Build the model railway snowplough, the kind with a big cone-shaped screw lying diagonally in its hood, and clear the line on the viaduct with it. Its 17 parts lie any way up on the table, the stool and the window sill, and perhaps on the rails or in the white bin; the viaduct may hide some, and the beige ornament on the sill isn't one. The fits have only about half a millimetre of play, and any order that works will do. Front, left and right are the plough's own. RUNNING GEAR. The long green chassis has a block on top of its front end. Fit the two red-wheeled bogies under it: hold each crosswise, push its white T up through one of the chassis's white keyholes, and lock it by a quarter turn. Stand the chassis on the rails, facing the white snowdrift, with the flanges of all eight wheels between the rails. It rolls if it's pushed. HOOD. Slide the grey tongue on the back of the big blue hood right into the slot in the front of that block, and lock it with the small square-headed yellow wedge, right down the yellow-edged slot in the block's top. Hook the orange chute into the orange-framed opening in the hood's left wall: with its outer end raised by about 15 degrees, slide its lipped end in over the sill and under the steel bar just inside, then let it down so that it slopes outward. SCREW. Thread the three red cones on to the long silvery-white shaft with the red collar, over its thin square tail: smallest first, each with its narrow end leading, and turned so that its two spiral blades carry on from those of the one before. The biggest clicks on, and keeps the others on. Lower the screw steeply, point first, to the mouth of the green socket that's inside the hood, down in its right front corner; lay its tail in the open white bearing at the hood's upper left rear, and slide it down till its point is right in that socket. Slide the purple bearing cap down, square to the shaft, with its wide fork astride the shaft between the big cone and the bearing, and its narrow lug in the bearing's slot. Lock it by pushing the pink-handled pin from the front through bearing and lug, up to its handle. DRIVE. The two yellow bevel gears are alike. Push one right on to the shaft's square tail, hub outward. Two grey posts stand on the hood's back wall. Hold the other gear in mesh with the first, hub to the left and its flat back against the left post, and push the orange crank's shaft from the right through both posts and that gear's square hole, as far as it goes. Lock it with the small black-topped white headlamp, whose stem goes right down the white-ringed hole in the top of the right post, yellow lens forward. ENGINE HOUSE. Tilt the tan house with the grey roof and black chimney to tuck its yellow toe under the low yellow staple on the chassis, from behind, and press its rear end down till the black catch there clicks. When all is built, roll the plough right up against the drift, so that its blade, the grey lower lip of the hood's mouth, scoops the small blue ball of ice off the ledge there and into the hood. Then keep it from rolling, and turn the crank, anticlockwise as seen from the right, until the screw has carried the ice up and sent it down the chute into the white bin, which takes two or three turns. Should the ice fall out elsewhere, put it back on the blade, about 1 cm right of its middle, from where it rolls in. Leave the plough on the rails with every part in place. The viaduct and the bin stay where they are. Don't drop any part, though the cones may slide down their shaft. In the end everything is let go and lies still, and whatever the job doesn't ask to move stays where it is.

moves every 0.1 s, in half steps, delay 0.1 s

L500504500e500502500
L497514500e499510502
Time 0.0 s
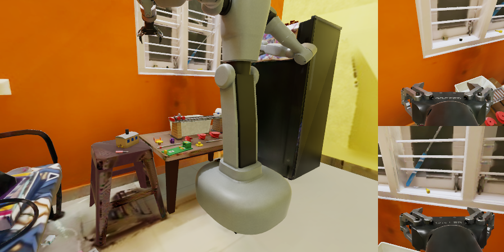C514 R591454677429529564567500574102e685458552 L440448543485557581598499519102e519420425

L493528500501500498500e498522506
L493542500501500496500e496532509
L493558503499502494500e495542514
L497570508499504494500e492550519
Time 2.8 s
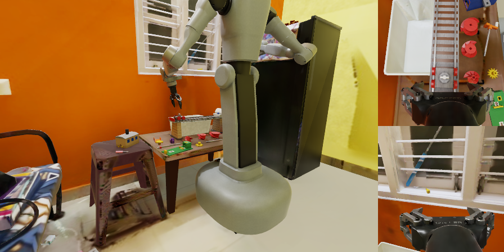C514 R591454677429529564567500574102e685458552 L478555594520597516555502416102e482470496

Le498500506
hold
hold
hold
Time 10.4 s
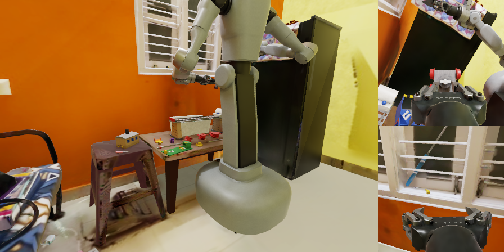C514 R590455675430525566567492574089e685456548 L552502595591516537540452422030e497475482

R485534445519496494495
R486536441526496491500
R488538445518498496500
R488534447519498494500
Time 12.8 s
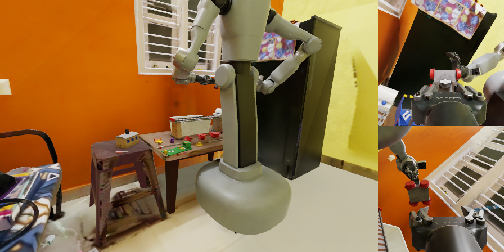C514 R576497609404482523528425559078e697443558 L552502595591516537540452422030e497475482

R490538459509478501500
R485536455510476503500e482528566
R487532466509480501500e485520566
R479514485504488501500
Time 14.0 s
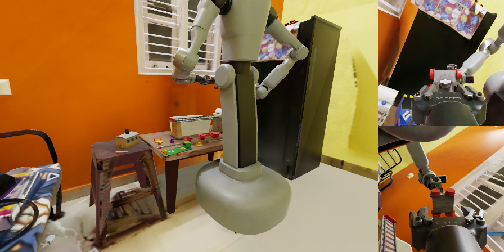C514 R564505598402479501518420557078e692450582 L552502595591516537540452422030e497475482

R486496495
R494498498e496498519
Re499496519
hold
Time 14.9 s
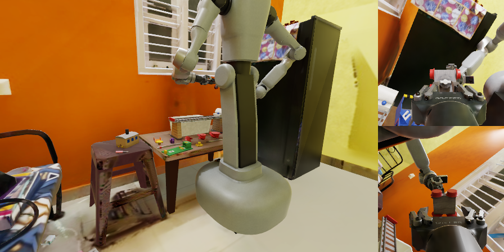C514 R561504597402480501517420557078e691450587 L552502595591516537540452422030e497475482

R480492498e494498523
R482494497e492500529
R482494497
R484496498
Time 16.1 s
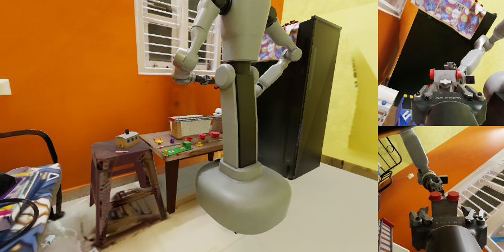C514 R554502597402480501517420557078e688451593 L552502595591516537540452422030e497475482

R500500500500500500460
R500500500500500500460
R500500500500500500460
R500500500500500500460
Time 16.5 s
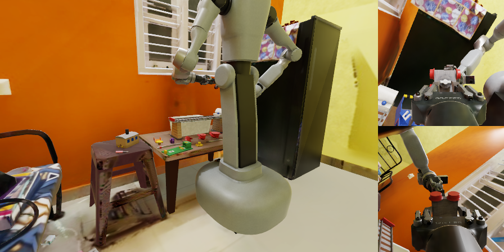C514 R554502597402480501517420557060e688451594 L552502595591515537540451422030e497475482

R500500500500500500460
R500500500500500500460
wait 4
L500502500500500500514
L500502500500500500514
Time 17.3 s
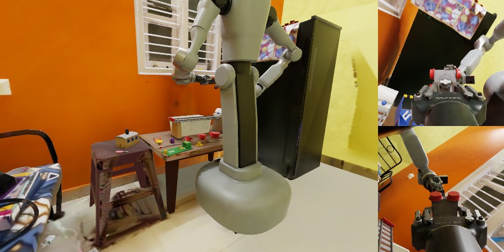C514 R554502597402480501517420557060e688451594 L552502595591515537540451422030e497475482

L500500500500500500512
hold
hold
hold
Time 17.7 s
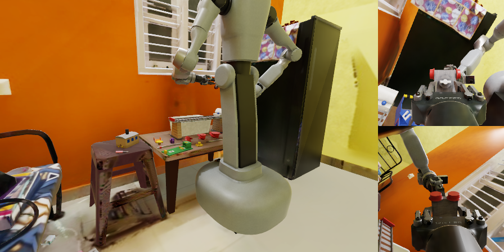C514 R554502597402480501517420557060e688451594 L552502595591515537540452422042e496475482

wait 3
L490500497
L482498494
L476498493e459476493
L477498494e450472491
L485504494
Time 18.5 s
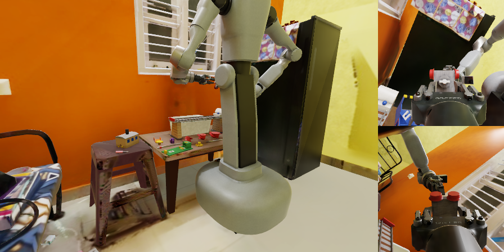C514 R554502597402480501517420557060e688451594 L549501594592515537540451422042e493472481

L490502497
L488500496e470480498
L483500496e461476497
L485504497
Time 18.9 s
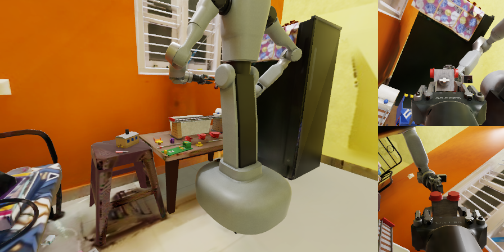C514 R554502597402480501517420557060e688451594 L547500593592515537540451422042e487469480

L490502497
L490500497
L488500496e471480499
L488500496e466476500
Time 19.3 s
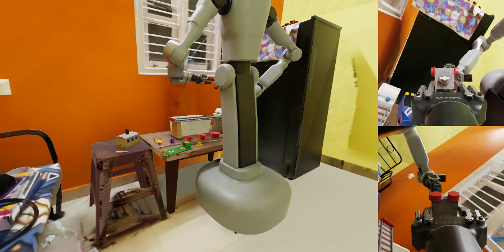C514 R554502597402480501517420557060e688451594 L545500592592515537540451422042e484467480

L488504496
L490502497
L488500499
L487498498e477482501
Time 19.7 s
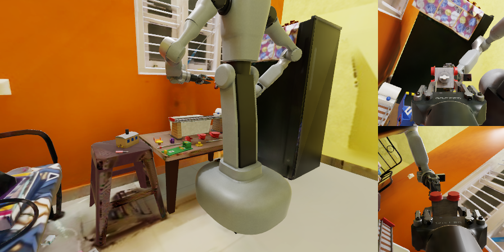C514 R554502597402480501517420557060e688451594 L543500591592515537540451422042e480464479

L487498498e474480501
L487504498
L491502499
L493500500
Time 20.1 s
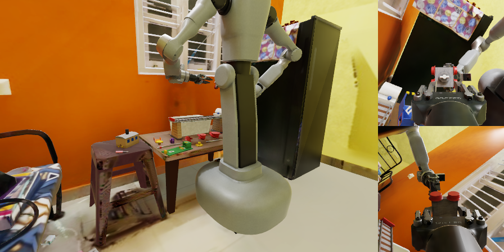C514 R554502597402480501517420557060e688451594 L541500591592515537540451422042e477461479

L497500500e489492502
Le492492501
L497502500
hold
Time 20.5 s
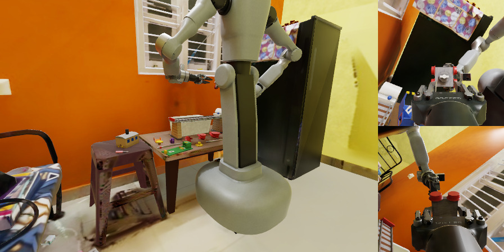C514 R554502597402480501517420557060e688451594 L541500591592515537540451422042e476460479

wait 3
L493520500499498504500e501500498
L479574495494492515500e504498491
L460644481488486531500e507494480
L438700456485484546500e508490471
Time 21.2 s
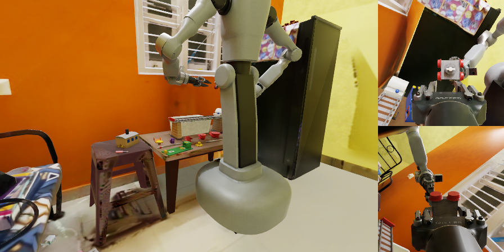C514 R554502597402480501517420557060e688451594 L538511590588524540547454425042e476460478

L416732428483484554500e508488464
L399742394483488559500e511486461
L389732362483494562500e512484459
L386706340486500561500e510480458
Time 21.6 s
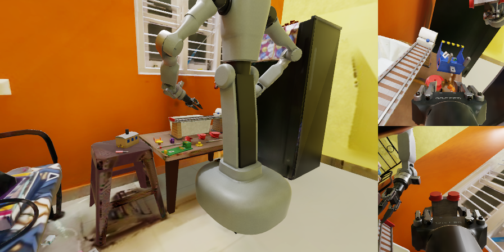C514 R554502597402480501517420557060e688451594 L519557574566561544570472434042e478458471

L394670331489508553500e508480461
L411632336490512545500e509482467
L430598354493514537500e508484471
L455564387495512524500e505486479
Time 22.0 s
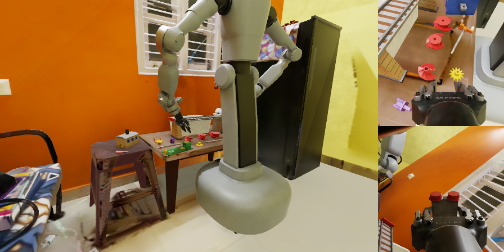C514 R554502597402480501517420557060e688451594 L498590543540584537572496430042e480454464

L476534431496508512500e503492490
L488514472498502506500e501496496
L497504493
L503502495
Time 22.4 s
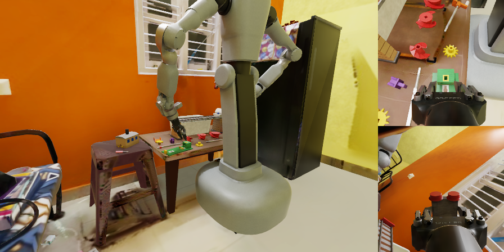C514 R554502597402480501517420557060e688451594 L493596531534588534568502427042e480452461

L502500497
hold
hold
hold
L504510501500500500524
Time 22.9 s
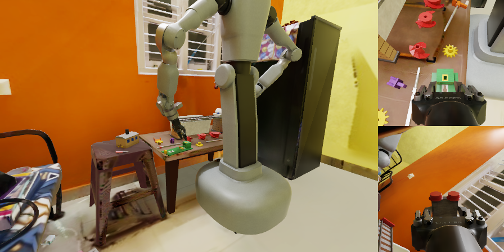C514 R554502597402480501517420557060e688451594 L493596531534588534569502427042e480452461

L505518503498502499524
L508520506498502499516
L504516505
L506516502
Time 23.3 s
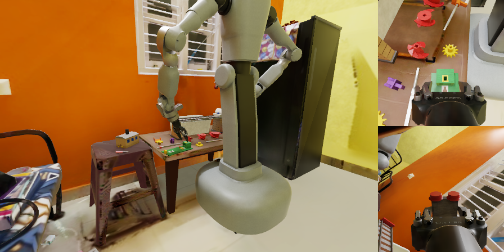C514 R554502597402480501517420557060e688451594 L494599531534588533568501427065e481455463

L503512502
L502510504
L502512504
L505512506
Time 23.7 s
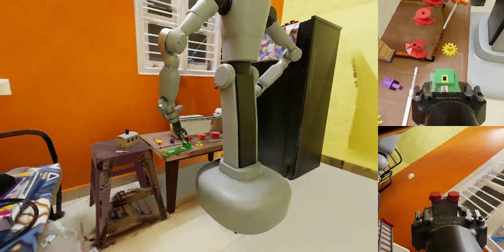C514 R554502597402480501517420557060e688451594 L495601532534588532568501427065e482457464

L504510505
L502508504
L504510505
L504510505
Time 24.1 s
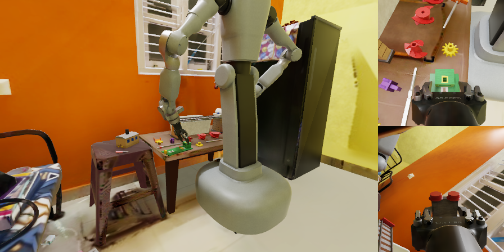C514 R554502597402480501517420557060e688451594 L496603532534588532568501427065e483458465

L504510505
L502508504
L504508505
L504508505
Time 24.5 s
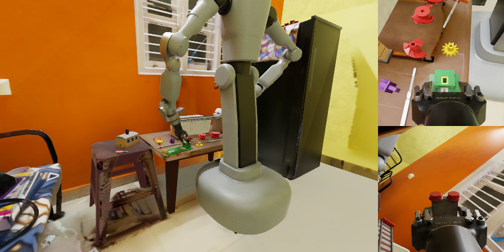C514 R554502597402480501517420557060e688451594 L496605533534588532568501427065e484460466

L504510505
L504510505
L502506504
L500502503
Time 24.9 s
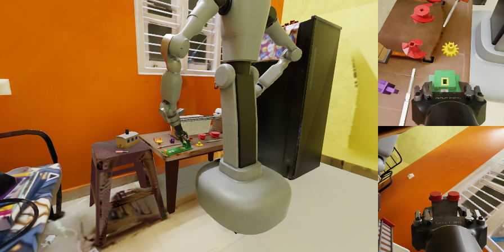C514 R554502597402480501517420557060e688451594 L497607533534588532568501427065e485461467

hold
hold
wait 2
L500500500500500500460
L500500500500500500460
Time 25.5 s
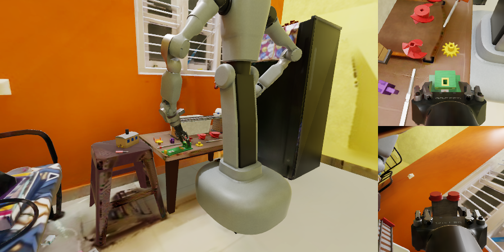C514 R554502597402480501517420557060e688451594 L497607534534588532568501427060e485461468

L500500500500500500460
L500500500500500500460
L500500500500500500460
L500500500500500500460
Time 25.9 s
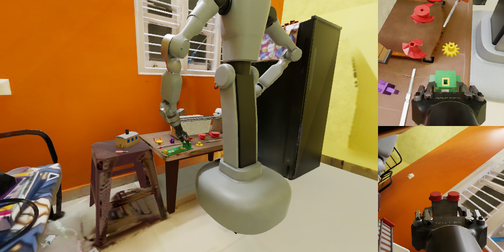C514 R554502597402480501517420557060e688451593 L497607534534588532568501427048e485461468

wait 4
R499504502503502500490e498502499
R499520509510508497490e496508495
R500538514519514494490e492516487
R498554516527518493490e486526478
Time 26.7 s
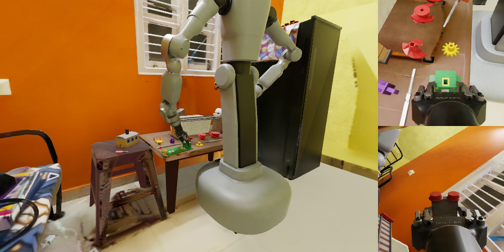C514 R554505599402481503518416551060e688452593 L497607534534588532568501427048e485461468

R502564518535522493490e481532472
R504566518539524493490e478536469
R507564510545522493490e474538467
R508560499546520494490e474538464
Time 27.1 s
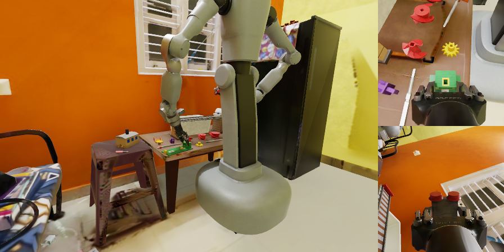C514 R554517602402483514519405523060e684458588 L497607534534588532568501427048e485461468

R508552489548520495490e471536462
R506542477547516496490e471534462
R506534467544512497490e471530465
R504528463540510499490e473528469
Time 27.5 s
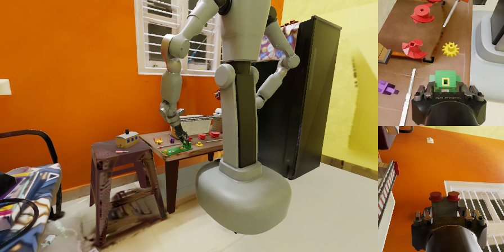C514 R556525599404480520517403485060e679465581 L497607534534588532568501427048e485461468

R503522461534506500490e475522473
R501516464524504500490e482516477
R502510477513502499490e490510486
R500504490e496504495
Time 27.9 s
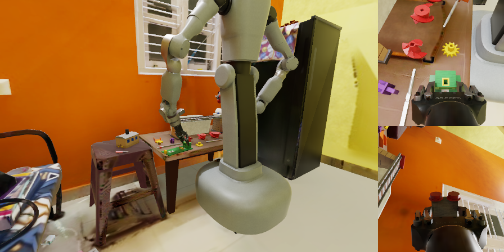C514 R557528592405475519516409463060e675469576 L497607534534588532568501427048e485461468

R500502497
hold
hold
hold
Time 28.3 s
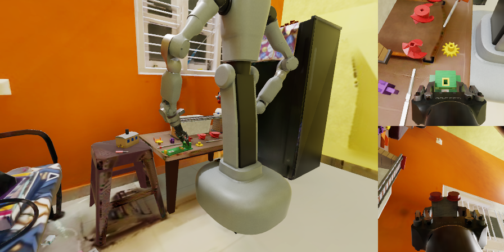C514 R557529591405476518516409462060e674469576 L497607534534588532568501427048e485461467

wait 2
L500488500
L500476500
L499470502
L500472503
L503470502
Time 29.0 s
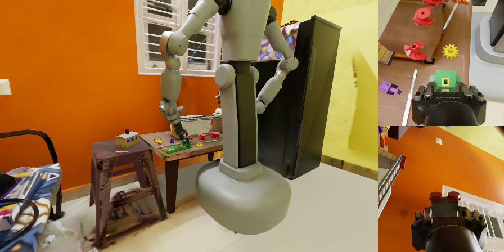C514 R557529591405475518516409462060e674469575 L497603534534588533568501427048e483458465

L503470500
L500468500
L502470501
L502484501
